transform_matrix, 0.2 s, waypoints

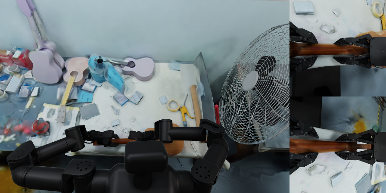R 284 98 30, 1 64 -77, 100 7 7, 41. L 279 181 37, 9 -58 -81, -100 -6 -6, 37. Camera -44 1 1249, 49 0 -87, 3 -100 1
right matrix: -0.098 0.995 0.006 0.284 0.765 0.071 0.641 0.098 0.637 0.067 -0.768 0.030; gripper: 0.041
left matrix: 0.013 -0.996 0.089 0.279 -0.815 -0.062 -0.576 0.181 0.579 -0.065 -0.813 0.037; gripper: 0.037

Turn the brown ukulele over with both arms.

right matrix: -0.076 0.997 -0.021 0.285 0.762 0.071 0.644 0.099 0.643 0.033 -0.765 0.023; gripper: 0.000
left matrix: 0.034 -0.998 0.059 0.280 -0.819 -0.062 -0.571 0.184 0.573 -0.029 -0.819 0.028; gripper: 0.000
